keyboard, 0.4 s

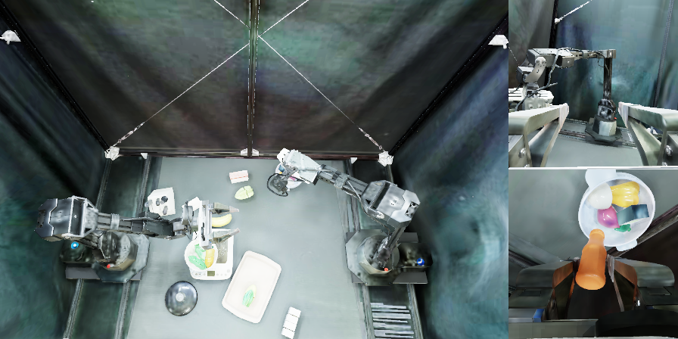R 202 1067 516, 24 93 26, -70 -2 71, 28. L -32 936 276, 96 -25 9, 6 -14 -99, 60. Camera 1217, 2 90 43, 100 -3 0

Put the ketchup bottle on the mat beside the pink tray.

R> d13 f7 s44 k7 q1 j2 x10
